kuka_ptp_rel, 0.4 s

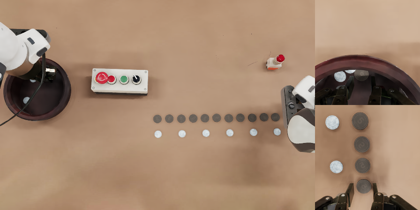R joints -4 9 -3 -155 1 163 -98, 401 -570 18, 0 0 -100, 100 3 0, 38. L joints -10 27 -21 -121 17 144 -41, 506 243 43, 0 -1 -100, 0 -100 1, 34. Camera 267 -113 892, 18 -2 -98, 2 -100 2

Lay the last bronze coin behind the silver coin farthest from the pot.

L: PTP_REL {A1 -0.07, A2 0.02, A3 0.02, A4 0.02, A5 -0.01, A6 -0.01, A7 -0.03}
L: GRIP(34.4)
